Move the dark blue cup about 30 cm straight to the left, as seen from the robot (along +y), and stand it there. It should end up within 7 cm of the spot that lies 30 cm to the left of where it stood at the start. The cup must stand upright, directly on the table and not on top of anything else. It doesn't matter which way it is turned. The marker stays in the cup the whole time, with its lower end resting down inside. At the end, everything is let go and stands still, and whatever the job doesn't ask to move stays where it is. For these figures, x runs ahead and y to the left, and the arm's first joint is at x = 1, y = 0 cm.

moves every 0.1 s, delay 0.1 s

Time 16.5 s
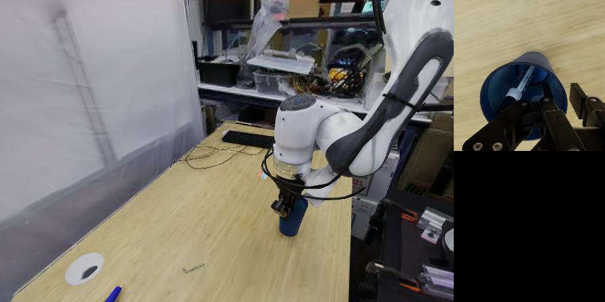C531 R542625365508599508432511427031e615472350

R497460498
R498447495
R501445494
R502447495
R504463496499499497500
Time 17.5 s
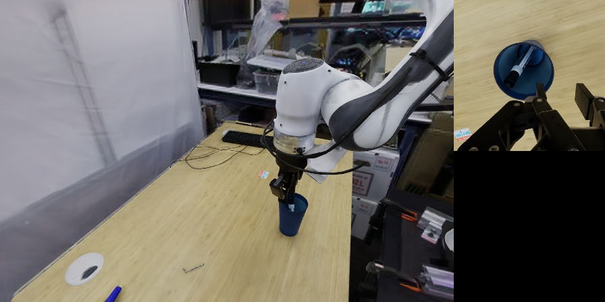C531 R539607365505599509431510428037e626466343

R503495498498499498500
R501495499
R499496500
R498498501
R498499500
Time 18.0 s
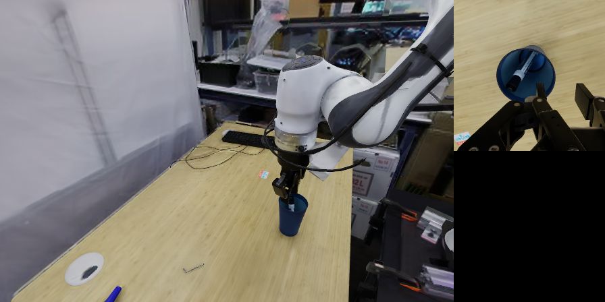C531 R541606364507599507432510427037e627466342

R498500500
hold
hold
hold
hold
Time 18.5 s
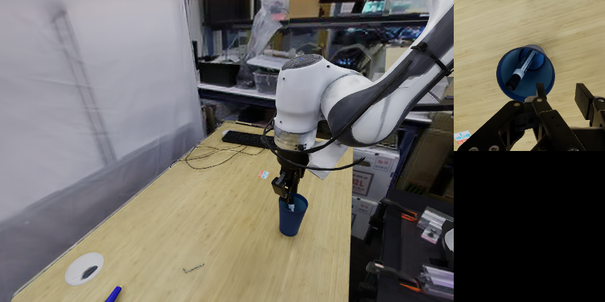C531 R540606364507599507432510427037e627466342

hold
hold
hold
hold
hold
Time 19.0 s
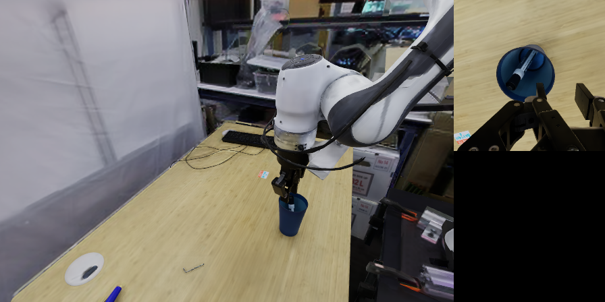C531 R540606364507599507432510427037e627466342

hold
hold
hold
hold
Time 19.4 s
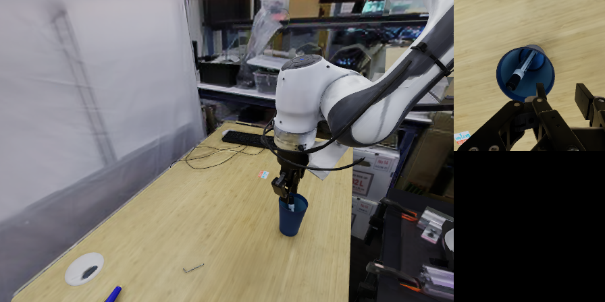C531 R540606364507599507432510427037e627466342

hold
hold
hold
hold
hold
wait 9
done
